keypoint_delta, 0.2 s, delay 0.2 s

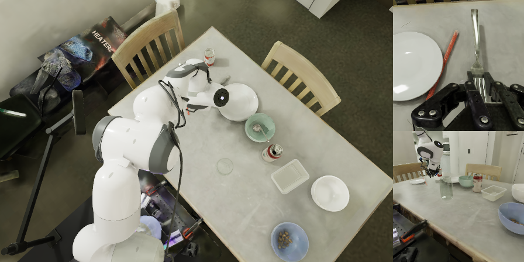R -13 1063 541, -31 78 54, 83 -5 55, 23. Camera 1107, -1 96 28, 100 1 0

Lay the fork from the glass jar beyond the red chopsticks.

R503519505516495516480500489
